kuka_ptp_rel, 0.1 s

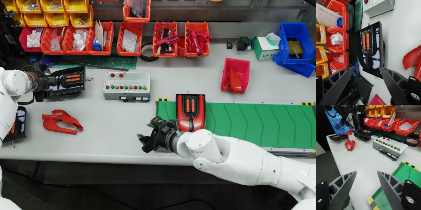R joints -12 -38 7 -123 97 31 -27, 459 56 106, 54 64 -54, 74 -67 -5, 50. L joints -27 -41 41 -51 -29 -6 -45, 682 437 138, 64 -5 -77, -77 -2 -64, 60. Camera -9 -12 965, 56 2 -83, -2 -100 -4

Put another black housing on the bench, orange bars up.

R: PTP_REL {A1 0.03, A2 0.42, A3 -0.09, A4 0.00, A5 -0.49, A6 -0.06, A7 0.50}
R: GRIP(50.3)
L: GRIP(59.7)
